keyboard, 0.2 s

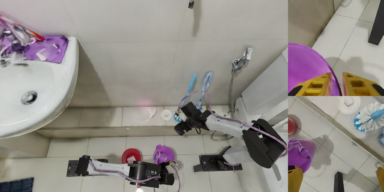R 223 933 305, -18 96 22, 78 0 63, 91. L 169 1167 107, 63 59 50, 51 18 -84, 12. Camera 1185, -1 88 47, 100 1 0

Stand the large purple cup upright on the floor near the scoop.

L> d16 f17 s12 e5 x12
